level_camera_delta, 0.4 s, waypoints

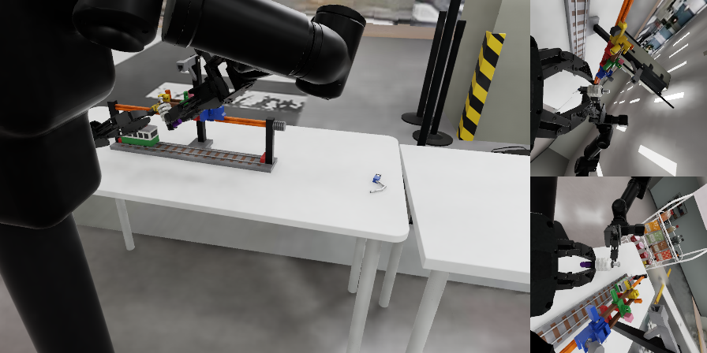R -245 375 941, -75 60 28, 52 28 81, 17. L -313 366 945, 90 -21 37, 18 -59 -78, 52. Camera 559, 0 50 86, 100 -1 0

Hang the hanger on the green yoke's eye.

R497499500500500501483 L503504496499500499501
